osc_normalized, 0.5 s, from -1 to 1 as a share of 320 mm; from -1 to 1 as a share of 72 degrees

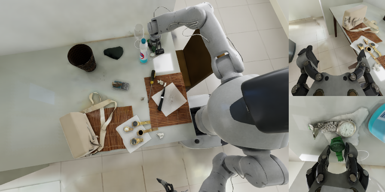R 305 -637 28, -1 0 -100, 99 15 -1, 44. L 456 339 248, 93 -26 -27, -27 -96 -1, 121. Camera 459 14 1021, -2 -24 -97, -99 13 -1

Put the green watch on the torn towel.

[0.002, -0.003, -0.017, 0.000, 0.000, 0.000, 0.54, 0.000, 0.000, 0.000, 0.000, 0.000, 0.000, -1.00]
